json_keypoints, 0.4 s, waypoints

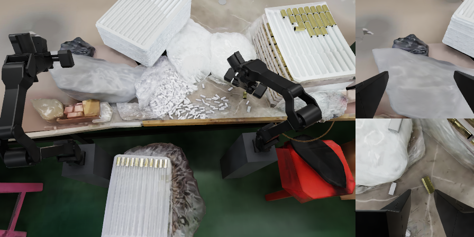R 270 -372 91, 28 -27 -92, -64 -77 3, 29. L 352 427 287, 76 1 -65, 0 -100 -1, 86. Camera -239 -26 989, 38 -2 -92, -7 -100 -1
{"right": {"points": [236.2, -339.1, 201.7, 285.8, -353.0, 90.5, 254.3, -391.0, 92.2]}, "left": {"points": [260.4, 425.5, 365.4, 351.7, 373.5, 286.8, 351.3, 479.5, 287.8]}}

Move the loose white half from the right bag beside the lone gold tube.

{"right": {"points": [332.2, -338.0, 251.3, 375.3, -365.4, 139.6, 332.9, -395.5, 142.8]}, "left": {"points": [260.3, 425.4, 365.5, 351.7, 373.5, 287.0, 351.2, 479.5, 287.9]}}
